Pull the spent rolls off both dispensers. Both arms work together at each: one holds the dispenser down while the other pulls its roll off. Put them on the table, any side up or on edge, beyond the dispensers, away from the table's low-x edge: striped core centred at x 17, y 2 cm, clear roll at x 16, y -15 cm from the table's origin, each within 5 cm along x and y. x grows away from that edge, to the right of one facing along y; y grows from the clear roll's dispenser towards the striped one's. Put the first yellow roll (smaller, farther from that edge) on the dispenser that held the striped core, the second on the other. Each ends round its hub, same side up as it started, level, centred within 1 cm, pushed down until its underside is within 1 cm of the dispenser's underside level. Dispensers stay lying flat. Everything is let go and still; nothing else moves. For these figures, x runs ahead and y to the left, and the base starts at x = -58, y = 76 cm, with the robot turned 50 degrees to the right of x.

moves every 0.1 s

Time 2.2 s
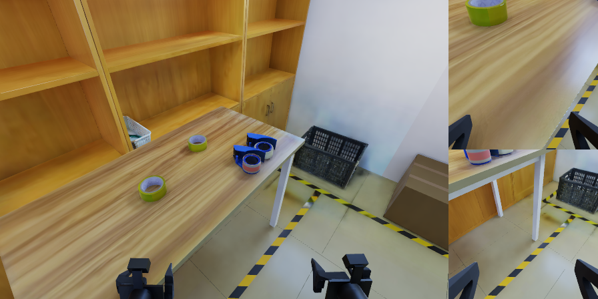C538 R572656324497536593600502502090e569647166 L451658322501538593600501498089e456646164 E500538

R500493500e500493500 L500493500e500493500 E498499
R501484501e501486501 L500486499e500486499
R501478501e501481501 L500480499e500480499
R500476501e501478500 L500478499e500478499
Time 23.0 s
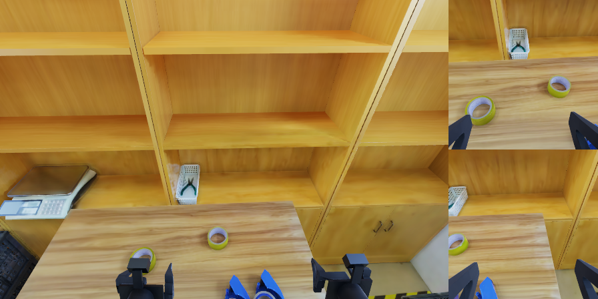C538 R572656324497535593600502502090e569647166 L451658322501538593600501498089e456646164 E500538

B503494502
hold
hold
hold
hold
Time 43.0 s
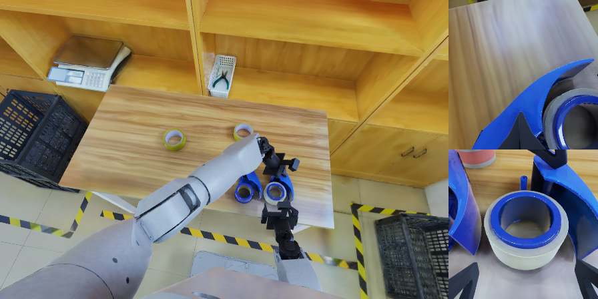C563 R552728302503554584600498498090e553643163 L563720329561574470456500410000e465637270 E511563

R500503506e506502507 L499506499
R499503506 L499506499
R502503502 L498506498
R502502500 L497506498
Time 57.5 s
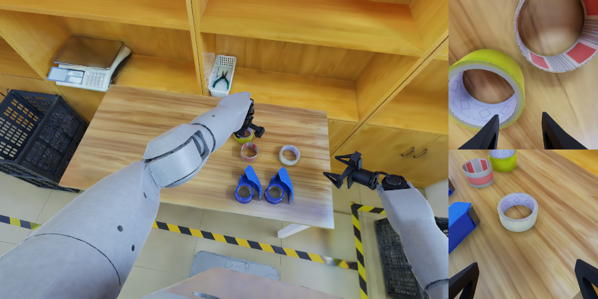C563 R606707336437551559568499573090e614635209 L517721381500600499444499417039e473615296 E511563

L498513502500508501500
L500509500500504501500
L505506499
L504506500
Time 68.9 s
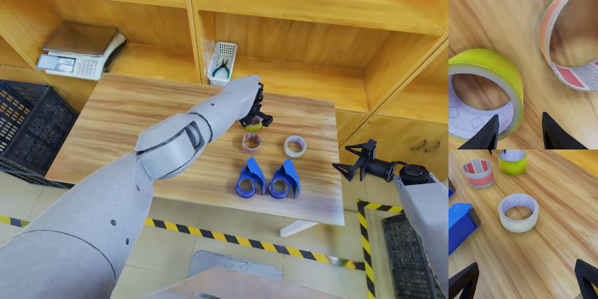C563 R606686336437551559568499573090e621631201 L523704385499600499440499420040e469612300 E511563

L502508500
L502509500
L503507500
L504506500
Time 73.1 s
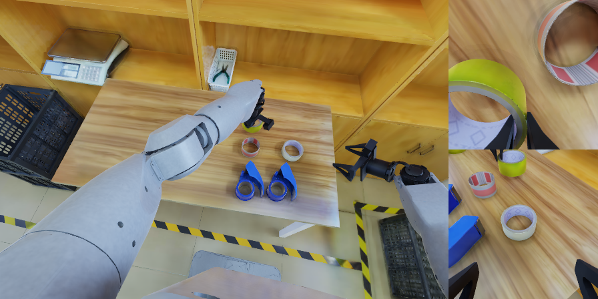C563 R606685336437551559568499573090e621631201 L525708384500600499439499421012e473612299 E511563

R500478500e500478500 L500477501e500477501
R500478500e500478500 L500477501e500477501
R500478500e500478500 L500476501e500477501
R500478500e500477500 L500475502e500477501
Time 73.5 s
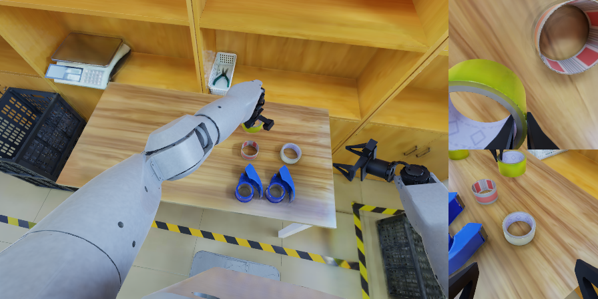C563 R606685336437551559568499573090e621632201 L525708384499600499438499421012e473613299 E511563

R500483500e500483500 L499481502e500482501
R500490500e500490500 L500488501e501489501
R500496500e500495500 L499495501e501494501
Re500497500 L498498501e502496500
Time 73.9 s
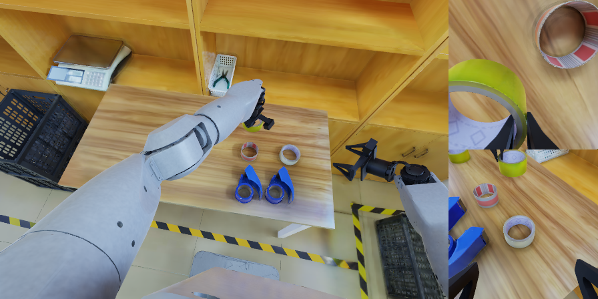C563 R606685336437551559568499573090e621631201 L525708384500600500438500422012e472612299 E511563

Re499498500 L499498501e502496500
Re499498500 L500498500e502496500
hold
L500498500
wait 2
L499498497
L498498494500498500490
L495498483500496500490
L492499472499495500490
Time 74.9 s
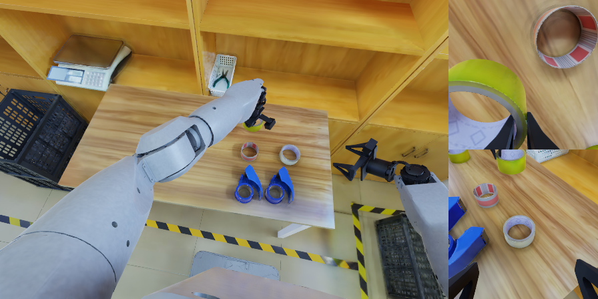C563 R606685336437551559568499573090e621631201 L526705383499600501440500420012e468614299 E511563

L487500458499494500490
L483500451499493500490
L482498445500493500490
L482498444500494500490
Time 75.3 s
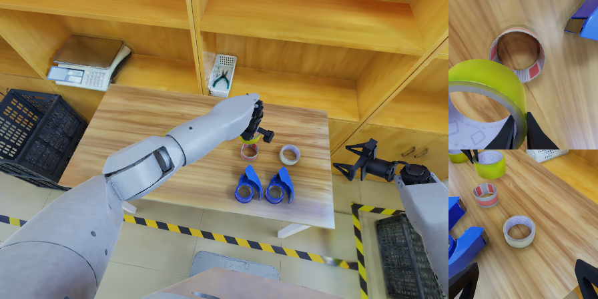C563 R606685336437551559568499573090e621631201 L521704366500600500448500415012e448623291 E511563

L482498444499494500490
L484498446499493500490
L484500446500493500490
L485502446500494500490
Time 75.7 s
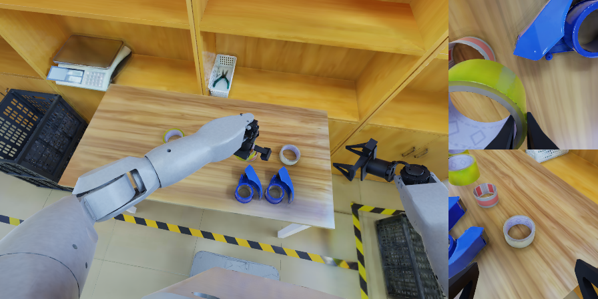C563 R606685336437551559568499573090e621631201 L515703342500600500457500409012e431628279 E511563

L484505443499494500490
L484505444499493500490
L485505446500494500490
L486505449500495500490e478510460
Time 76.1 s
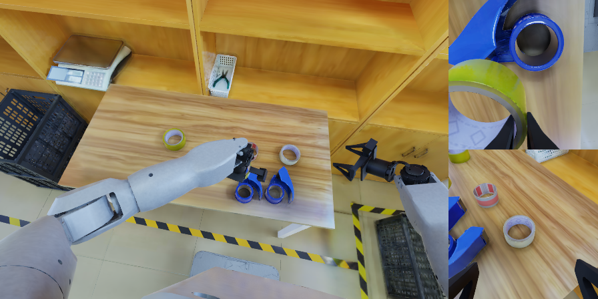C563 R606685336437551559568499573090e621631201 L510704324500600499465499406012e420631269 E511563

L488504458500496500490e484510462
L491505461499497500490
L496504470
L496501484
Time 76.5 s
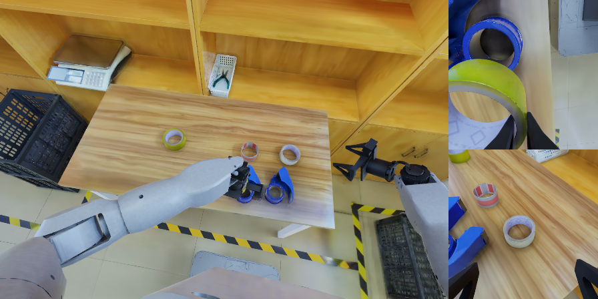C563 R606685336437551559568499573090e621631201 L507706309499600499468498405012e415634257 E511563

L498498496e501504488
L500497501e503504490
hold
L504502491
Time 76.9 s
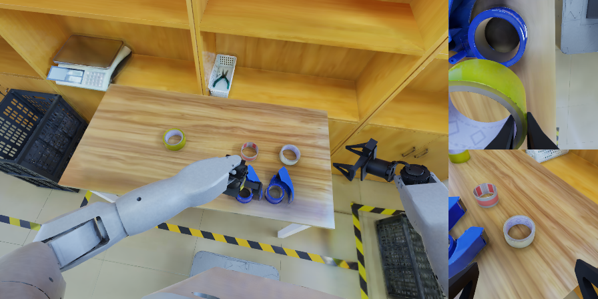C563 R606685336437551559568499573090e621631201 L505705311499600501470500405012e414635255 E511563

L503501494
L502500497
L502499498
L502499499
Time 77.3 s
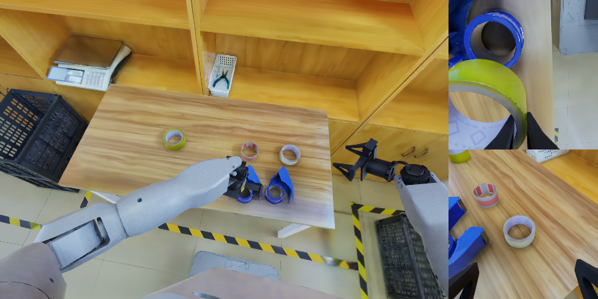C563 R606685336437551559568499573090e621631201 L506706310499600500470500405012e415635255 E511563

L501499499
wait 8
L503500498502500499490
L507501495504500499490
L516504488507499498490
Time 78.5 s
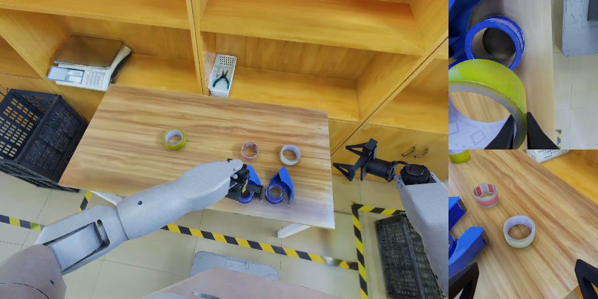C563 R606685336437551559568499573090e621631201 L508706309500600504469504405012e415636252 E511563

L521506485508500497490e515515468
L518505485505500497490e516515466
L516507483503500497490
L513507487504500498490
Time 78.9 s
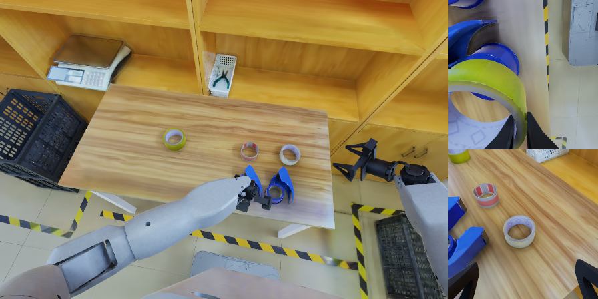C563 R606685336437551559568499573090e621631201 L515710302504599511469512405012e420641242 E511563

L509504496505500499490
L506503498504500499490e513508475
L504504498e515509473
L505508493
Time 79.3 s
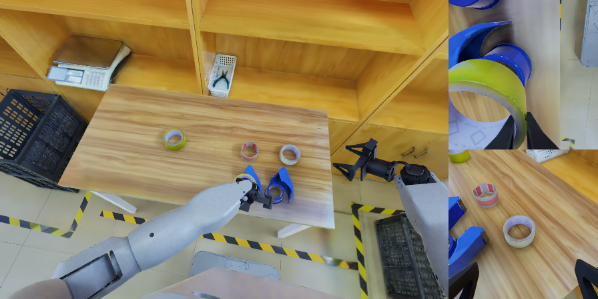C563 R606685336437551559568499573090e621631201 L516710305505598519471519406012e423643236 E511563

L505510489
L500507498e509503485
L499505502e511504483
L500505501
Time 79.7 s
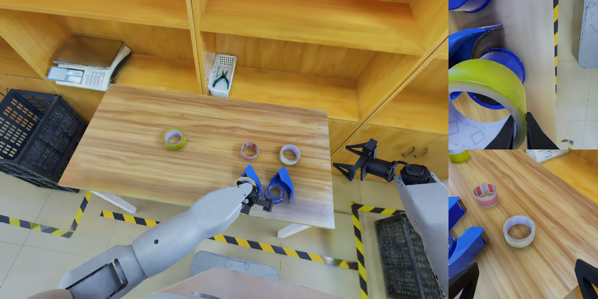C563 R606685336437551559568499573090e621631201 L516713302505598517470517406012e427645231 E511563

L502504496
L501501498
L500499502
L499499502
L499499502
L499499502
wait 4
L499499501501500500490
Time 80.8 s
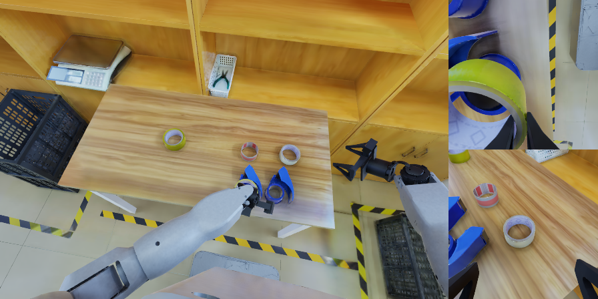C563 R606685336437551559568499573090e621631201 L517714301505599516470517406012e428646230 E511563

L498500502
L498502502
L498504501e508502488
L498505501e511503486
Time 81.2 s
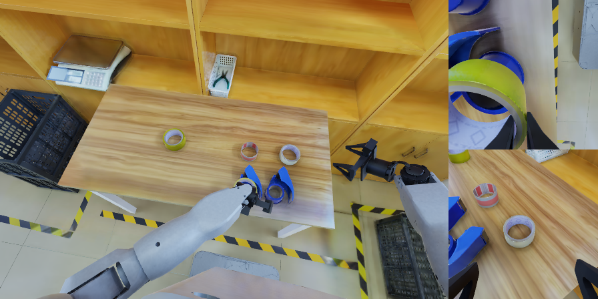C563 R606685336437551559568499573090e621631201 L516715303505598518470518406012e429646228 E511563

L501506499
L504507496
L503506500
L502503501
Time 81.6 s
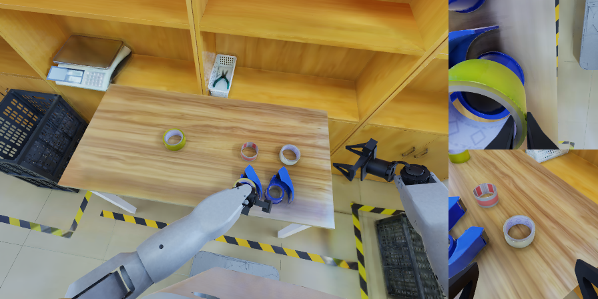C563 R606685336437551559568499573090e621631201 L516718303505598517470518406012e432647226 E511563

L502503501497500501490e511501498
L501504501494500502490e514502502
L504502501493499502490
L502501501492500502490
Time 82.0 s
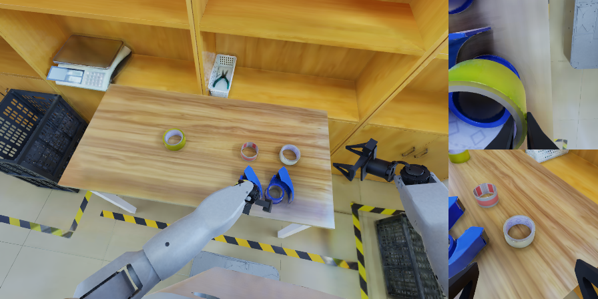C563 R606685336437551559568499573090e621631201 L516720302502600509470509405012e435648227 E511563

L502498504496500501490
L502497505
L501498502
L501498500
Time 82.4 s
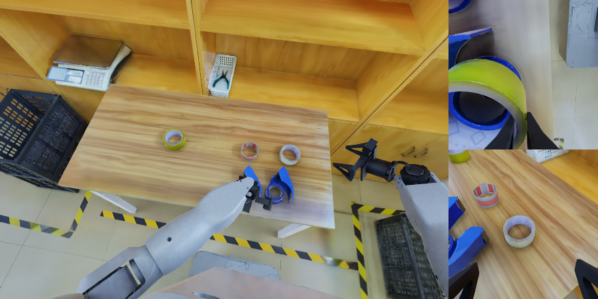C563 R606685336437551559568499573090e621631201 L517720303501600506470506405012e437648229 E511563

L501498500
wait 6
L500501500498500500490
L501503500496500501490
L502505501495500501490
L502505502494500501490
L501502501496500501490
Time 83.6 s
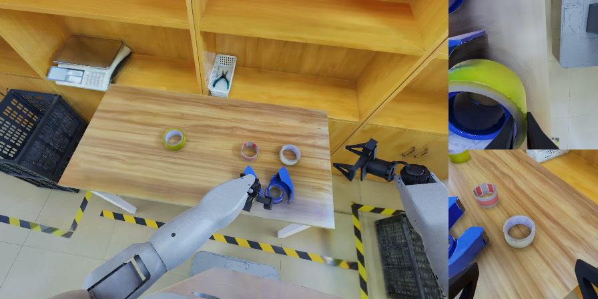C563 R606685336437551559568499573090e621631201 L517723303500600500470500405012e439648231 E511563

L501500502
L500499501500500500514
L500499500499500500512
L500499500499500500510
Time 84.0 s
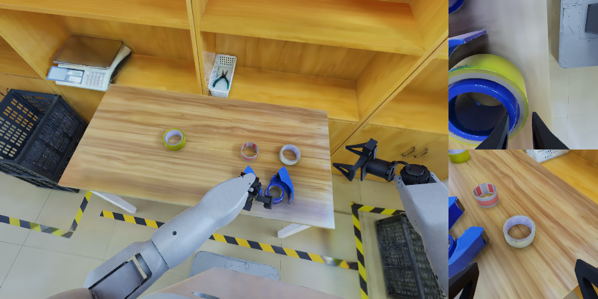C563 R606685336437551559568499573090e621631201 L517723303500600499470499405022e439648232 E511563

hold
hold
hold
L500496500500500500510
L500494500500500500510
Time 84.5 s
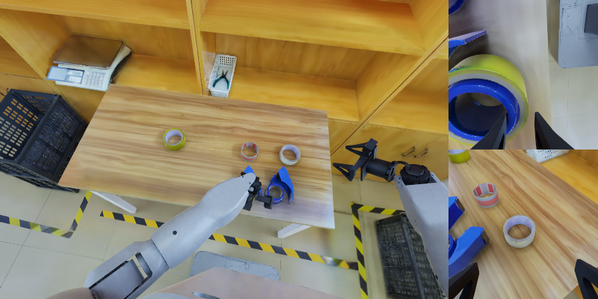C563 R606685336437551559568499573090e621631201 L517722303500600499470499405028e440648232 E511563

L500492505500500500506
L501491509
L501496512
L501502511
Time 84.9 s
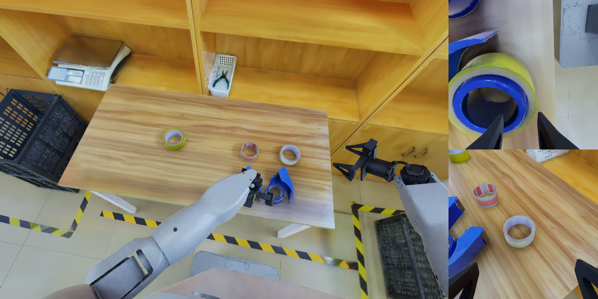C563 R606685336437551559568499573090e621631201 L518721306500600499469499405031e440648234 E511563

L500504507
L501505503
L501505501
L500506500
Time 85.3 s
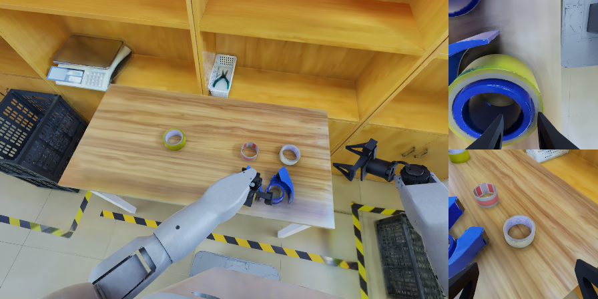C563 R606685336437551559568499573090e621631201 L518723307500600499469498405031e441648235 E511563

L500506501
L500506501
L500506500
L500503500
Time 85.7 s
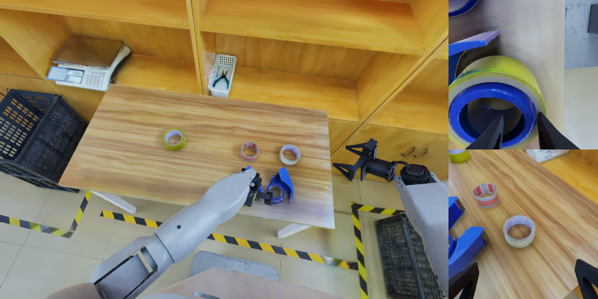C563 R606685336437551559568499573090e621631201 L518725307500600498470498405031e442648235 E511563

L500503500
L499502501
L499502501
L498502501
L499502501
L499502501
L499502501
L499501501
L498501501
L498502501
L499501501
hold
L498497501
L498493501
L497483502
L495474503
L484472511500500501508
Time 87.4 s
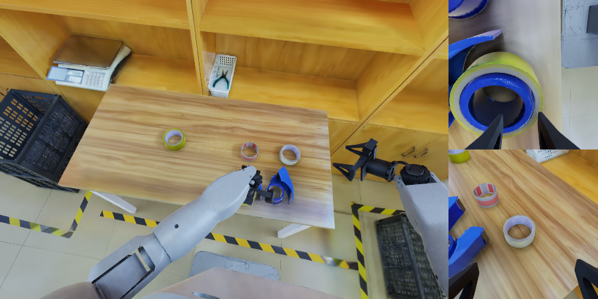C563 R606685336437551559568499573090e621631201 L518719308501600498469498405033e440647236 E511563

L474473518500500501508
L462478528501500500505
L453482536
L450488536e468487520
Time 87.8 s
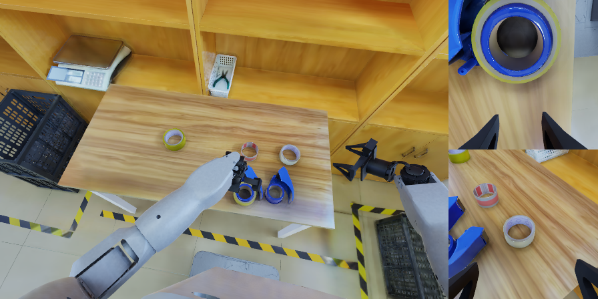C563 R606685336437551559568499573090e621631201 L506713317501600499469499405039e432645239 E511563

L451493535e470486521
L449496537
L448499537
L450500536
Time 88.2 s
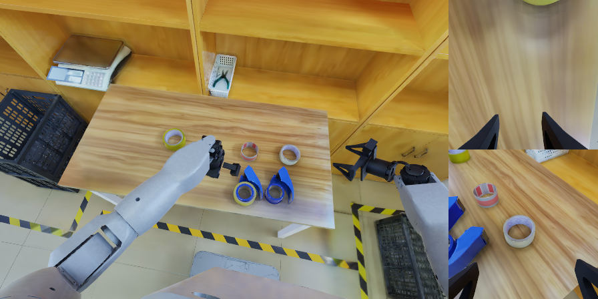C563 R606685336437551559568499573090e621631201 L488712331501600499469499405039e423641246 E511563

L451500535
L451499535
L451499536
L450499537
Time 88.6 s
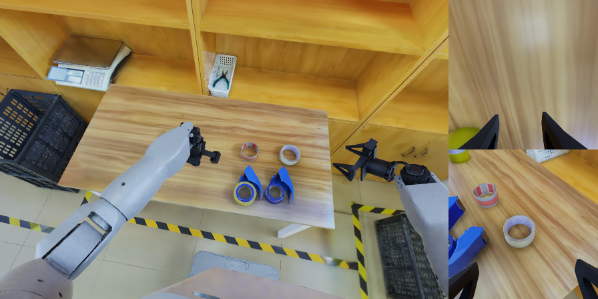C563 R606685336437551559568499573090e621631201 L467714346501600499469499405039e417637253 E511563

L451498537
L451498537
L451498537
L456497533
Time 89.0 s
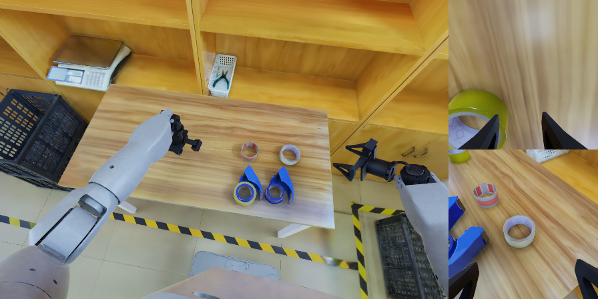C563 R606685336437551559568499573090e621631201 L449715359500600499469499405039e415633261 E511563

L460496531
L469496525
L475497521
L484497513
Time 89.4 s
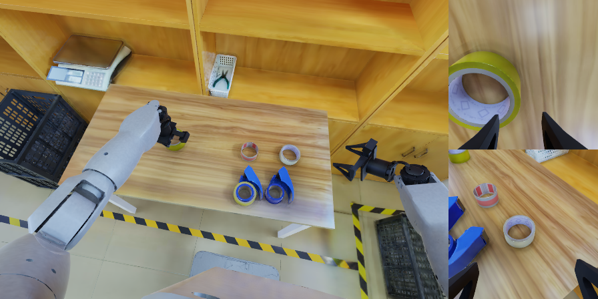C563 R606685336437551559568499573090e621631201 L437716368500600499469499405039e415629267 E511563

L490496509
L496496504
L498496503
L499496501
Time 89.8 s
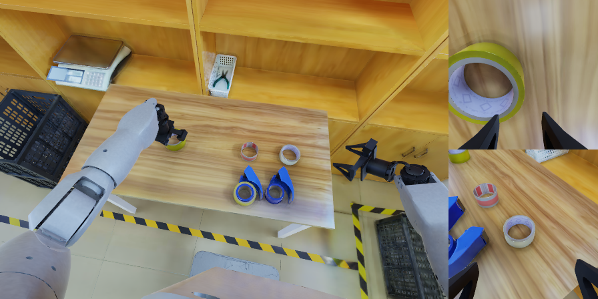C563 R606685336437551559568499573090e621631201 L435716370500600499469499405039e415629269 E511563

L500496501
L500496501
L500496500
L500497501
L499497500
L499498500
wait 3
L501505500
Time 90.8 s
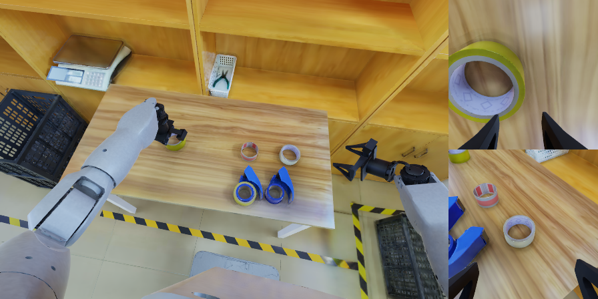C563 R606685336437551559568499573090e621631201 L435715370500600499469499405039e415629269 E511563

L501511500
L502517501
L505519500
L507518499
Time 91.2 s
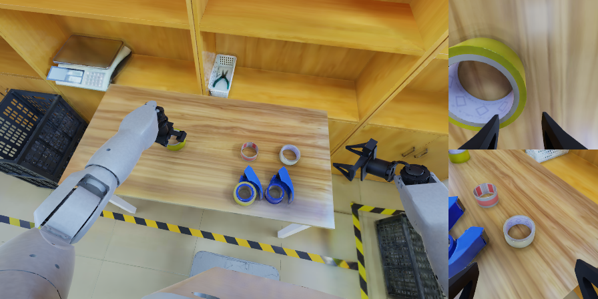C563 R606685336437551559568499573090e621631201 L434720370500600499470499405039e417629271 E511563

L506510500
L504507500
L503507501
L502508501
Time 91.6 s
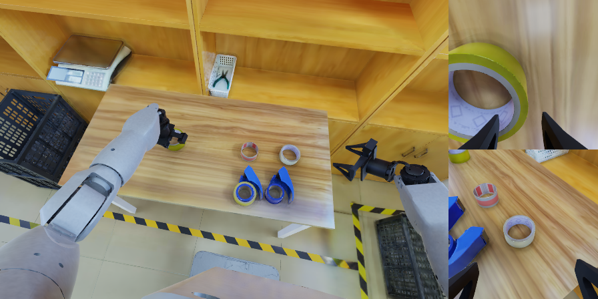C563 R606685336437551559568499573090e621631201 L434724370500600499470499404039e420629272 E511563

L504509499
L504507499
L503506500
L503507501
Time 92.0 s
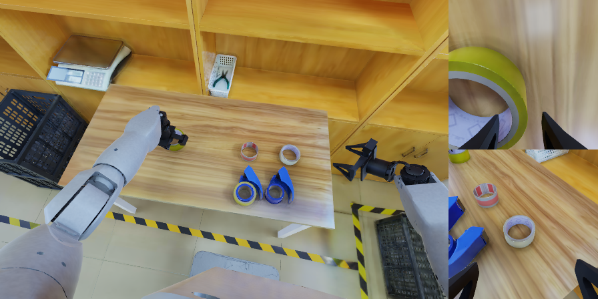C563 R606685336437551559568499573090e621631201 L434727370500600499470499405039e422629272 E511563

L503504501
L504502500
L503500499
L503500500
L502500499
L502500499
L502500499
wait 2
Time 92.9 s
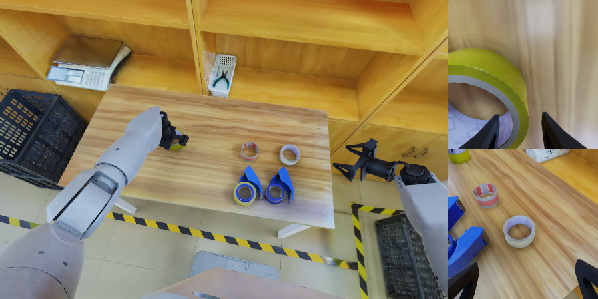C563 R606685336437551559568499573090e621631201 L435728370500600499470499405039e423629273 E511563

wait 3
L501500500
hold
L502501499
L502501499
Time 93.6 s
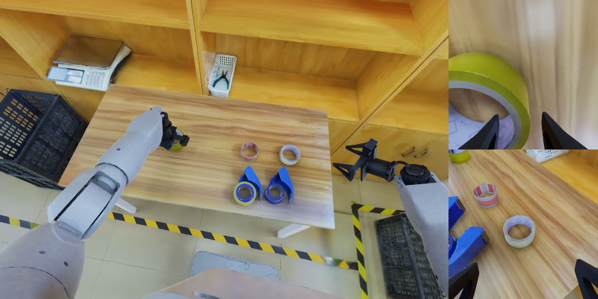C563 R606685336437551559568499573090e621631201 L436728370500600499470499405039e423630273 E511563

L502501499
L502501499
L501500499500499501461
L500499500500499501461
